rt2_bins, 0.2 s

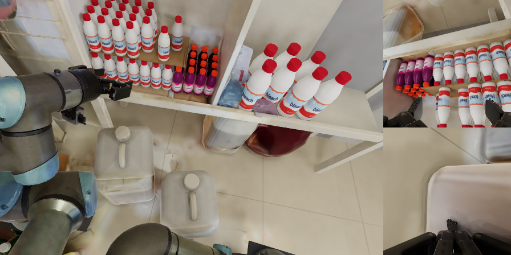R 27 -115 117, 60 12 -79, 73 31 61, 0. L 354 235 712, 80 -18 -57, 19 98 -3, 88. Camera -6 -8 1201, 49 0 -87, 25 -96 14

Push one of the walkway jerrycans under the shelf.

0 130 129 129 128 128 128 254 128 128 128 128 128 128 0
